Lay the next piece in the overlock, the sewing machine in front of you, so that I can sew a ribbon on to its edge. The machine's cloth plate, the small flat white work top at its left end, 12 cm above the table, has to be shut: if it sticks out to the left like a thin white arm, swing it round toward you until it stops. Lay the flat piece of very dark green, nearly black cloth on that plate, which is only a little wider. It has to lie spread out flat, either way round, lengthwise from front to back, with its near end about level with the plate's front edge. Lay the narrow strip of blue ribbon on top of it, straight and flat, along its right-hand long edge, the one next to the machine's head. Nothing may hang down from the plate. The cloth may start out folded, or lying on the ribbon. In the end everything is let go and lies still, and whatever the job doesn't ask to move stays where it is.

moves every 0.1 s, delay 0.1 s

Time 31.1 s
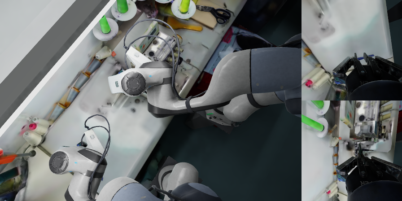C578 R481703322489592537583529452009e603608291 L430738234500600500558500418033e523608200

R541524486495498496492
R543523483494497498492
R546522482493496501492
R548523484492496503492
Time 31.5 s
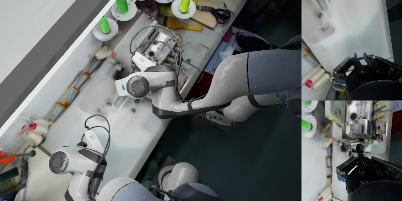C578 R489713320494594534584523451009e605608290 L430738234500600500558500418033e523608200

R550524487491496504492
R550525488490497504492
R549526489489497504492
R546525490488497504492
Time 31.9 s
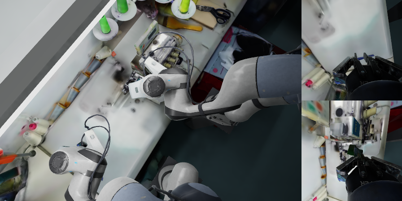C578 R500722317492596528584521450009e613609289 L430738234500600500558500418033e523608200

R544524491488497503492
R542522493487497503492
R538520493488496502492
R530513493490497503492
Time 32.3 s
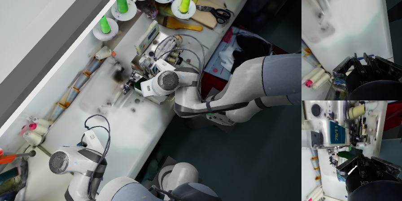C578 R511731316492598519585517449009e620610290 L430738234500600500558500418033e523608200

R525511491490497502492
R522509490491497502492
R520508490491497501492
R517506491492497501492
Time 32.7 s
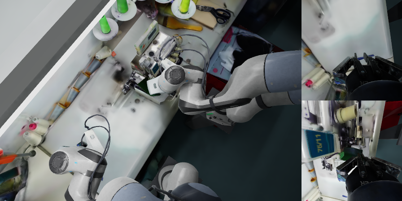C578 R517735316492599512585513449009e623611291 L430738234500600500558500418033e523608200

R514505490492498500492
R512504489492498499492
R512505489492498498492
R512506488492498496492
